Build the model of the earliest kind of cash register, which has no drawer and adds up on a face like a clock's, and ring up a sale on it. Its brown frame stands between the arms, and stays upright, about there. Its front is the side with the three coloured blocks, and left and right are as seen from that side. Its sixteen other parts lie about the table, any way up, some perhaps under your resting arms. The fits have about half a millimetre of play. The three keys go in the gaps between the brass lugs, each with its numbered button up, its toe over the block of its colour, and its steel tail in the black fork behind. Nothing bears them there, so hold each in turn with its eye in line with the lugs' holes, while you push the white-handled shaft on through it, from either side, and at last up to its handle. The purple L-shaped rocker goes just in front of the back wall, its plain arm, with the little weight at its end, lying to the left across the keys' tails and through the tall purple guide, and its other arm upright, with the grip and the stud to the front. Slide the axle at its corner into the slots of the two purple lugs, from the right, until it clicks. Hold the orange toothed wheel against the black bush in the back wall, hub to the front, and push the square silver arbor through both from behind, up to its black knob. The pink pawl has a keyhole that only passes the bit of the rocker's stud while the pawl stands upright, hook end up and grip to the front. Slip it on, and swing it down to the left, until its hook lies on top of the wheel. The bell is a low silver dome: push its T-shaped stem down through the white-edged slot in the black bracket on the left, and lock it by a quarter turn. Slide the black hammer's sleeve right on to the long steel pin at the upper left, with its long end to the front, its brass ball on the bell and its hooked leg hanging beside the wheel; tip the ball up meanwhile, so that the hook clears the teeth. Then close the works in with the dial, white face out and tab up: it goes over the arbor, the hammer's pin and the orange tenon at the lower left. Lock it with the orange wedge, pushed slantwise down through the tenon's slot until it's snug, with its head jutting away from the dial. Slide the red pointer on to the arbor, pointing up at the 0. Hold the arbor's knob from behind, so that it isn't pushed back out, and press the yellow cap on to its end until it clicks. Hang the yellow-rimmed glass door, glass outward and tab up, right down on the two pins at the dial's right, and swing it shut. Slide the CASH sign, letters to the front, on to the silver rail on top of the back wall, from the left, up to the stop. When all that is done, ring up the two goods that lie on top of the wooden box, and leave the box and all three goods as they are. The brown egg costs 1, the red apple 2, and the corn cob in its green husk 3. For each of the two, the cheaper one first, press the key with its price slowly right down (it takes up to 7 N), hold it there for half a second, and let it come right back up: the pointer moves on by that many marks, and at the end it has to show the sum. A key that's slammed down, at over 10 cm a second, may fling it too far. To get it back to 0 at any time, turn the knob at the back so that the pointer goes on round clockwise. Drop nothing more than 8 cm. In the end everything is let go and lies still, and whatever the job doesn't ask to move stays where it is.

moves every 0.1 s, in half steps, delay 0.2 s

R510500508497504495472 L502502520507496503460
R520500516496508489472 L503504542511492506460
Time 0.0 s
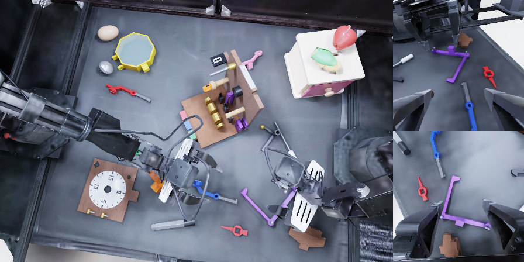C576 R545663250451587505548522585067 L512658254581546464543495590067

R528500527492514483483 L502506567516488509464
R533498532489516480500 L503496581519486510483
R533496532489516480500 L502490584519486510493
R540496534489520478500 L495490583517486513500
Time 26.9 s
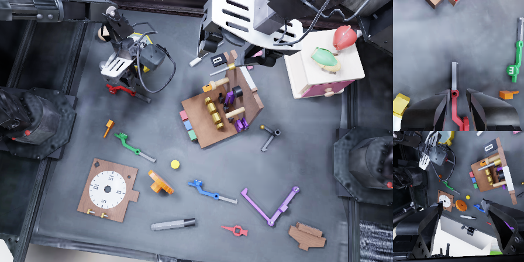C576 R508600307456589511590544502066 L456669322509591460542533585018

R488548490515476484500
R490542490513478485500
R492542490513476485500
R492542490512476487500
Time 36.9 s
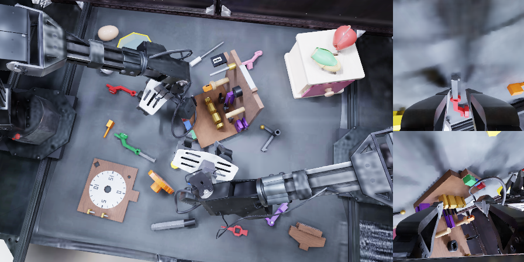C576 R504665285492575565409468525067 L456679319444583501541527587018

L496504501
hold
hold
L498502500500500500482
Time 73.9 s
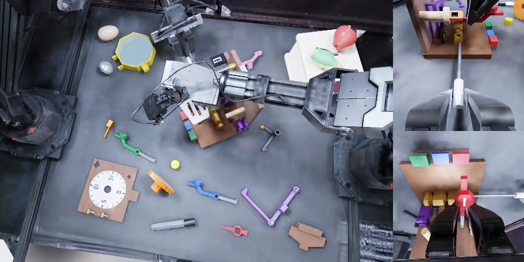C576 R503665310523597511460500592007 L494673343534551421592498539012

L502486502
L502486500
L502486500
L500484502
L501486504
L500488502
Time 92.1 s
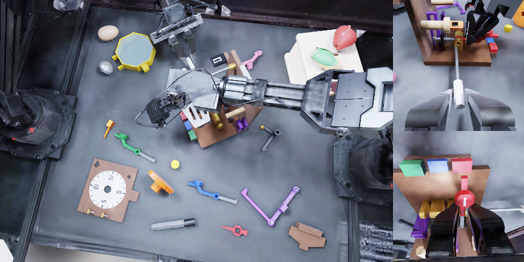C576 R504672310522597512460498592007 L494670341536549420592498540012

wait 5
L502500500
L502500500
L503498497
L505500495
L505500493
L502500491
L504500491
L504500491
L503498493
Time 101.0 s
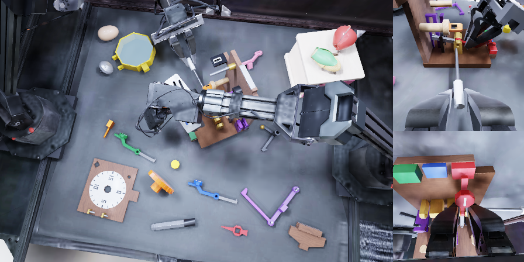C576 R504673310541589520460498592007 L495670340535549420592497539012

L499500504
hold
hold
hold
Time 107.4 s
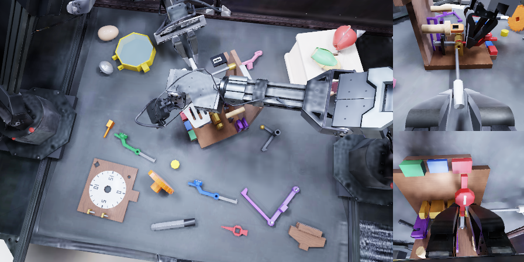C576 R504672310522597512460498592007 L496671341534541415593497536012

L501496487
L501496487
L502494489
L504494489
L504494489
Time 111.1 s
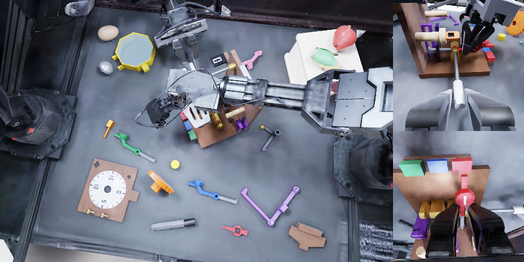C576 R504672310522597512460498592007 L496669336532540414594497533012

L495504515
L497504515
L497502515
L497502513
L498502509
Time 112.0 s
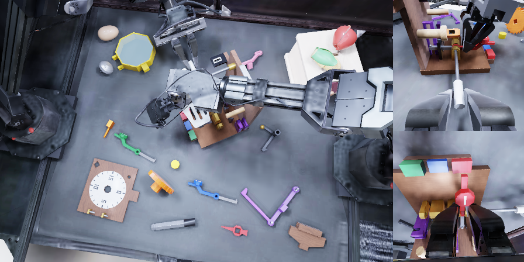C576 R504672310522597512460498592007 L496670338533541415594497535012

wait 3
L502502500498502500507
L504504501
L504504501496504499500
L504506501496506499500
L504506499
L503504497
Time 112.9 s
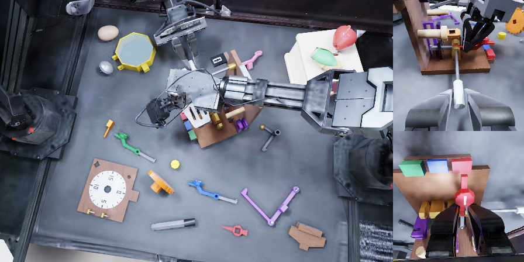C576 R504672310522597512460498592007 L496670339532540414594497533012

L502504498
L503504497
L502502498
hold
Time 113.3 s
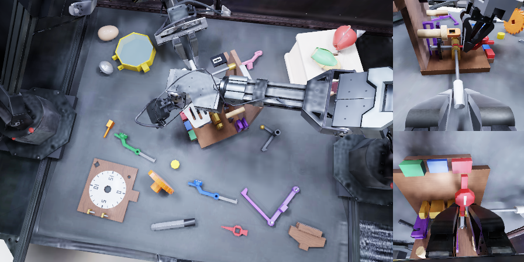C576 R504672310522597512460498592007 L496670339531539413595497532012

hold
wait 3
R500500500499500504494 L503502493
R500498498498500511494 L504500489498500498500
R502498498500500508494 L504500483
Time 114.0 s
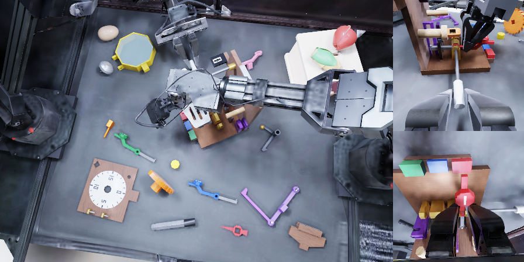C576 R503672310521597512460498592007 L496670339531539413595497532012

R502500502 L504500481
R504502501 L506500478
R507502503 L507498476
R505502503503502493494 L505494476
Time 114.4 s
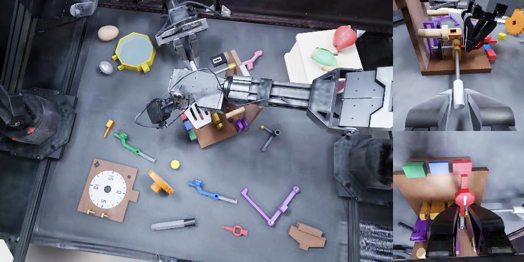C576 R503672309517598512460496591007 L497671338532538413594497533012

R504506501505502487494 L505494476
R502508502506502482494 L504494479
R500510500508500480494 L504492481
R500506498503500493494 L504492481
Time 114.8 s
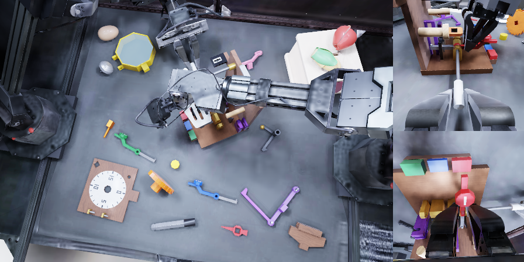C576 R504672310521597513460496592007 L497671338533538413594498534012

R498500500499500504494 L504492479
R498498498495500513494 L504492481
R500494500493500516494 L500492492
R500498498497500507494 L498496500
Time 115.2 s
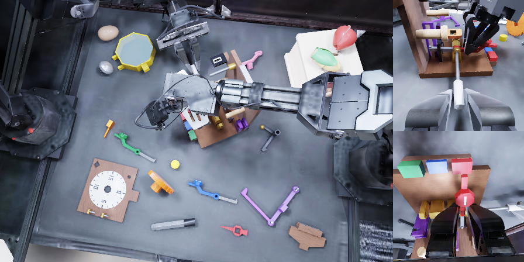C576 R504672310524596514460496592007 L498671335532537413594497533012

R502502498503500493494 L498498502
R502506500505500485494
R500508500508500480494 L499500504
R502506500504500491494 L499500504
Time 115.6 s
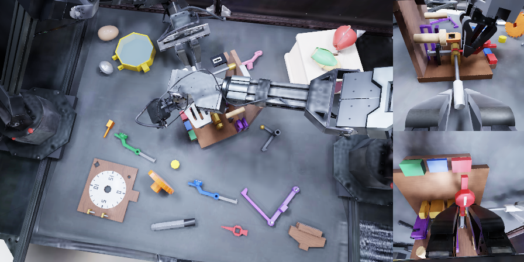C576 R504672310521597513460496592007 L498670334531537413595497532012

R498500500499500506494
R500498498495500513494
R498492498491500516494 L500500500
R500496498494500511494
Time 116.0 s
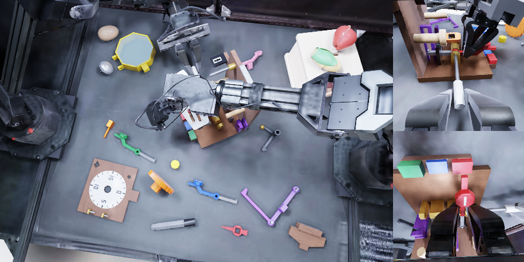C576 R504672310524596515460496591007 L498670334531537413595497532012

R500500500497500507494
hold
hold
hold
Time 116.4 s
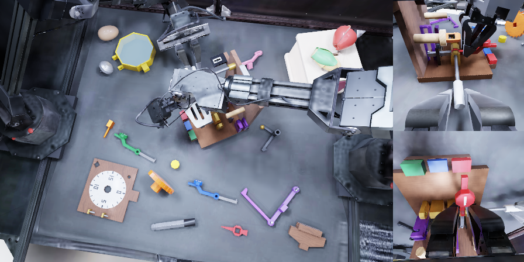C576 R503672310518598512460496592007 L498670334531538413595497532012

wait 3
R500502498500500500517
R500500500500500500517
R500500498500500498513
hold
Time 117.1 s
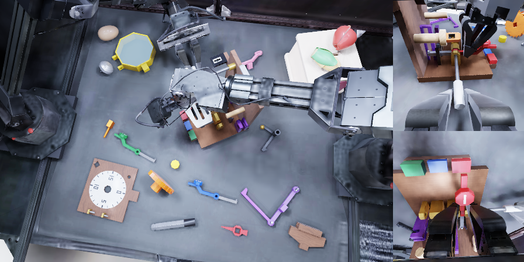C576 R503672310517598512460496591015 L498670334531538413595497532012

hold
hold
hold
hold
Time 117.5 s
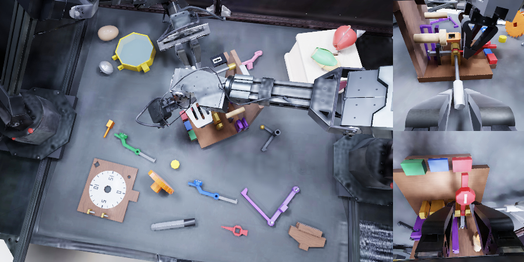C576 R504672310518598512460496592022 L498670334531538413595497532012

hold
R498496500 L501500496
R497490497 L504500491498502500500
R497482497 L504500489
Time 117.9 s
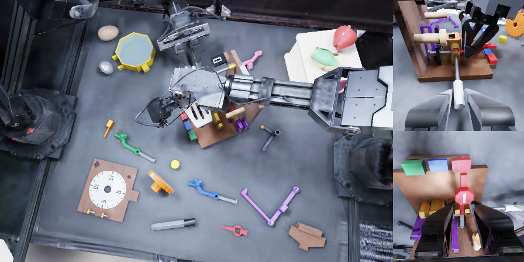C576 R503671310517598512460496592022 L498670334531538413595497532012

R499482496 L504502489
R497480497 L504502491
R495480497 L504502491
R495480495 L503502493
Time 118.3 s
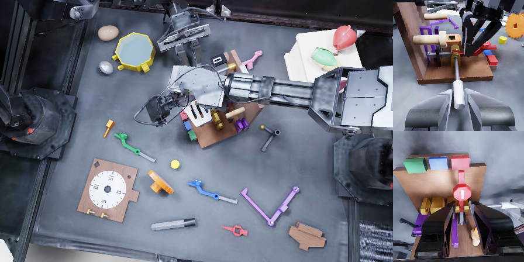C576 R503669310518598512461496592022 L499670333531537412595497532012

R495480495 L501502494
R494480493 L501502496
R494478493 L501502496
R497482495 L501502496
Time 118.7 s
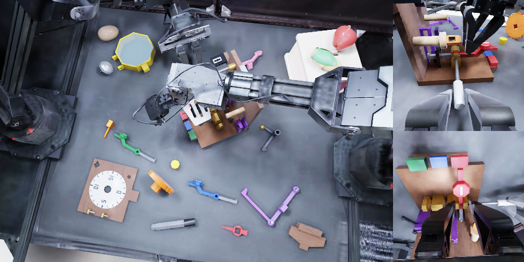C576 R503667310519598511461497592022 L499670333531537412595497532012

R494488493
R494488493
R494488493 L500502498
R497492495
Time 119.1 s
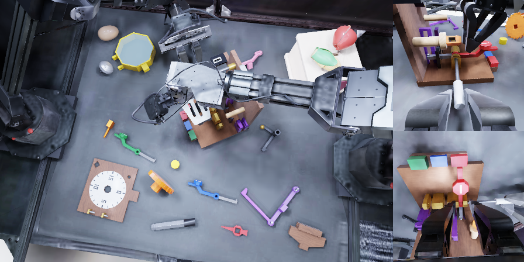C576 R503666310519598511461497592022 L499670332531537412595497532012

R496492493
R496490493 L499502496
R497492495
R497496497
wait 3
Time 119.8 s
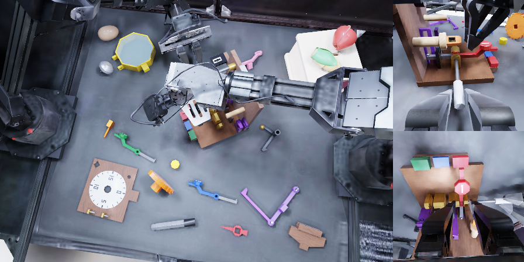C576 R502665309518598512460496592022 L499670332531537412595497532012

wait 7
R498490492498496502526
R497478484497492505526 L502500502
R494458471496482509514
R495448456494476511500
R495458460494480511500
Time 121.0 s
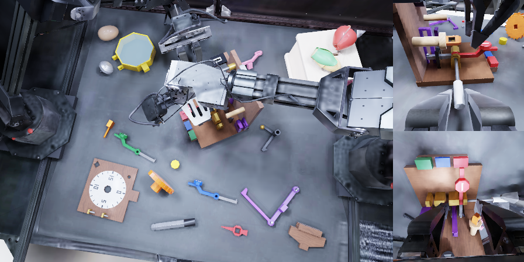C576 R501662308515598511457496590047 L499670332531537412595497532012

R497456458494480510500
R495450456494476511500
R497456460494478510500
R496458452492474510500
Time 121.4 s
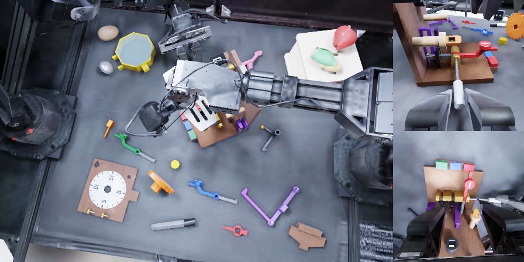C576 R499652301505599510445494584048 L499670332531537412595497532012

R495460448488472511500
R493466440485468514500
R495478438483466514500
R501498438480468512500
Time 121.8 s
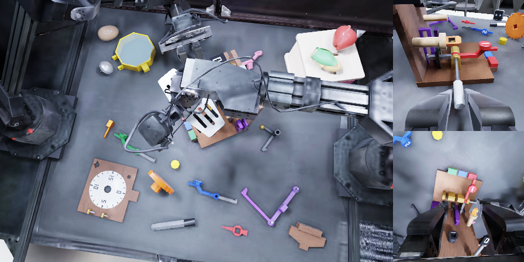C576 R498642294495600505432493573048 L499670332530537412595497531012

R503514440478470511500
R506534441476472511500
R508548441473474510500
R513564446471478508500
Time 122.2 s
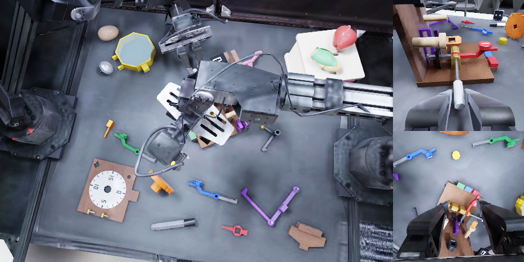C576 R497640283485599491419493558048 L499670332530537412595497531012

R516576450471480508500
R512558469480488502500
R511560475478490503500
R513570473476486501500
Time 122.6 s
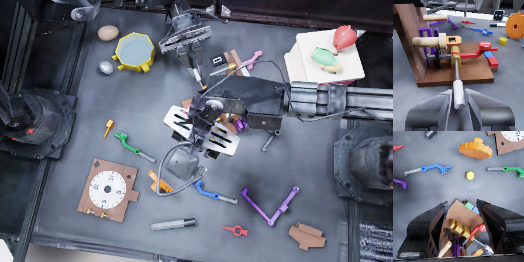C576 R499648273481595474411494545048 L499670332530537412595497531012

R513568477477490499500
R514568479479492496500
R514566479481492496500
R512564479483492496500
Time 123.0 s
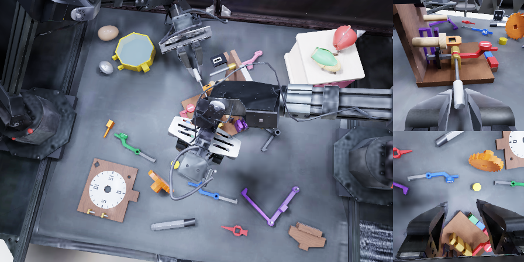C576 R500654268480590462407494536048 L499670332530537412595497531012

R513560485485494495500
R514554489486496493500
R511542496490500492500
R512542497490500492500
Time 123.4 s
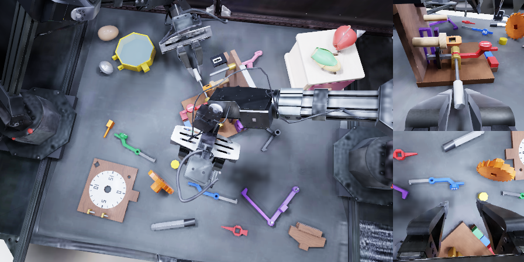C576 R500660264481587454405494529048 L499670332530537412595497531012

R512542497492500493500
R513542495492500491500
R513542495490500492500
R513542495490500492500
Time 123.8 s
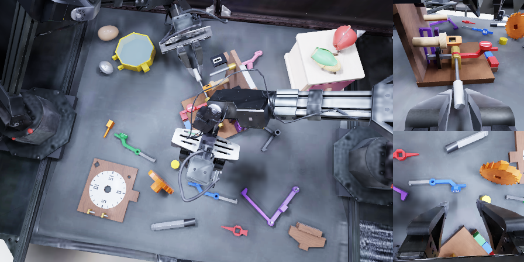C576 R501663263481585451404494527048 L499670332530537412595497531012

R513540495490498492500
R512534499494500493500
R513532501494502491500
R513528503496504491500
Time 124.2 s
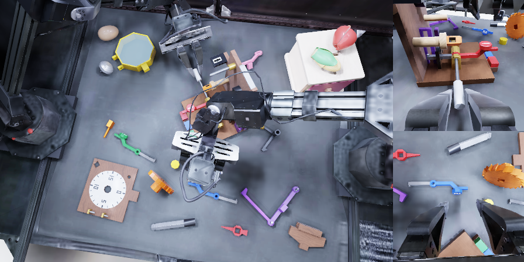C576 R501665262482584448403494525048 L499670332530537412595497531012

R513526503496504491500
R511526504496504493500
R513526501496504491500
R509522502496502493500
R506512501
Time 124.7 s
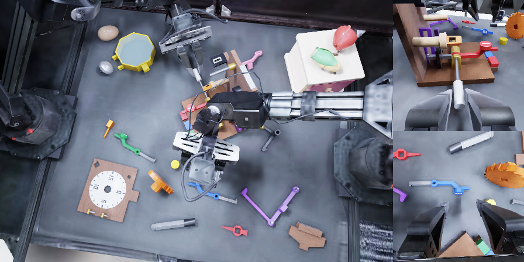C576 R502666262483583447403496525048 L499670332530537412595497531012

R502506502
hold
hold
hold
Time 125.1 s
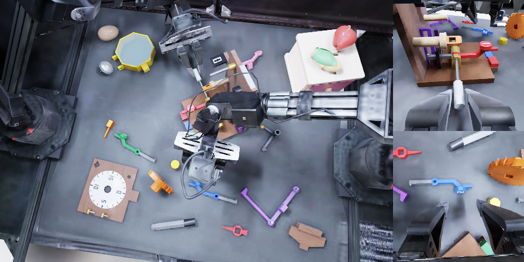C576 R502668262484583447403498526048 L499670332530537412595497531012

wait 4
R499508496
R497514495
R495524487502502502500
R496530482
R498526480
R497520476
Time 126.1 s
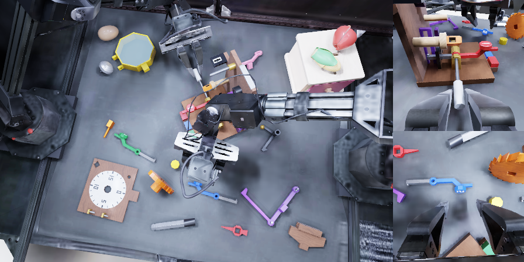C576 R502671262484583447404499528048 L499670332530537412595497531012

R495516477
R497516478
R498510482
R499510484
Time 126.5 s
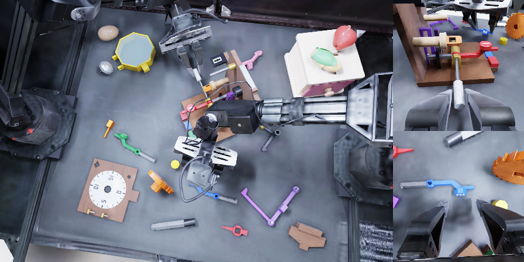C576 R501675260483584448404499529048 L499670332530537412595497531012

R498512482
R498512480
R498512480
R498506482
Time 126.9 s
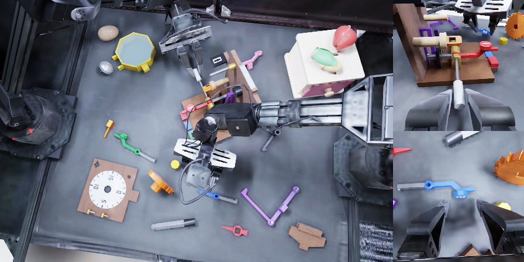C576 R501677259483584448404499529048 L499670332530537412595497531012

R501504485
R500500490
R502502489
R502500489500496500462
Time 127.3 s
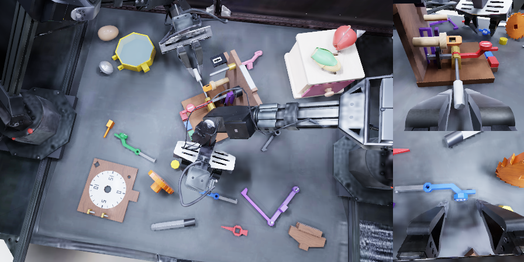C576 R501678258483584448404499529048 L499670332530537412595497531012

R502500489500496500462
R500500492502496500475
R501500494502498500490
R499498496500498500490
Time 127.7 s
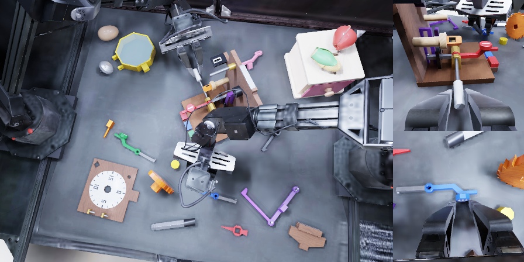C576 R501678258484584448404499528021 L499670332530537412595497531012

R499500496500498500490
R499500496
hold
hold
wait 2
